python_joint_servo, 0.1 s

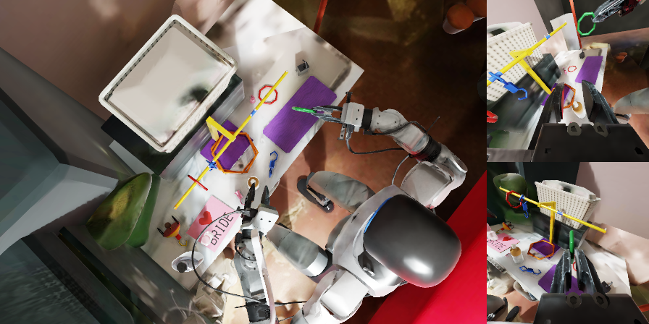R joints 17 -31 -16 -44 24 24 27, 265 -168 225, 87 44 -20, 48 -86 20, 6. L joints -8 68 -24 -27 -34 -3 -25, 256 61 193, 47 -84 -27, -87 -39 -29, 24. Camera 246 141 1170, 8 -11 -99, -78 -63 0
right.servo_j([0.304, -0.536, -0.284, -0.761, 0.417, 0.424, 0.471])
right.gripper.move(0.006)
left.servo_j([-0.139, 1.195, -0.421, -0.465, -0.593, -0.048, -0.430])
left.gripper.move(0.024)

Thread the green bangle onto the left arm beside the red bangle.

right.servo_j([0.302, -0.618, -0.236, -0.748, 0.384, 0.381, 0.577])
right.gripper.move(0.000)
left.servo_j([-0.250, 1.167, -0.466, -0.347, -0.576, -0.125, -0.642])
